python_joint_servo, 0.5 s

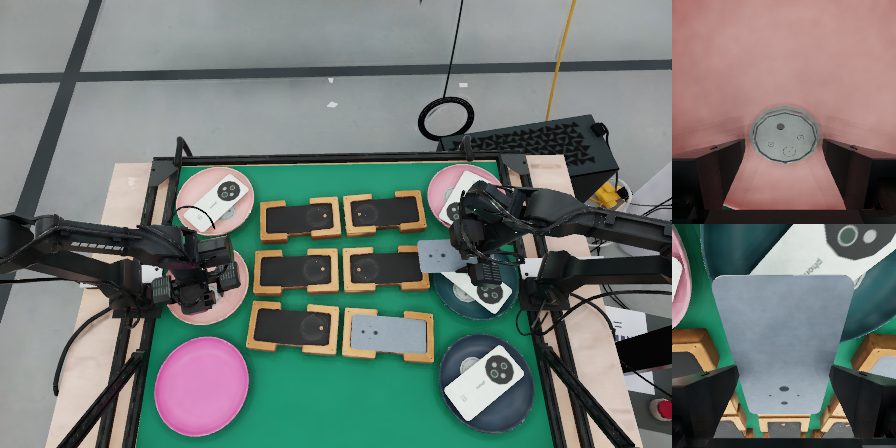R joints -27 56 37 -49 -12 -25, 64 -261 103, -1 42 -91, -100 -1 1, 73. L joints 12 70 27 -47 10 88, 2 311 18, -17 -3 -99, 23 -97 0, 65. Camera -274 -6 989, 42 1 -91, -1 -100 -2
right.servo_j([-0.466, 0.980, 0.642, -0.856, -0.201, -0.435])
right.gripper.move(0.073)
left.servo_j([0.207, 1.216, 0.471, -0.821, 0.172, 1.535])
left.gripper.move(0.065)

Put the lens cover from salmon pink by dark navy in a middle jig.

right.gripper.move(0.032)
left.servo_j([0.206, 1.222, 0.475, -0.822, 0.173, 1.535])
left.gripper.move(0.026)
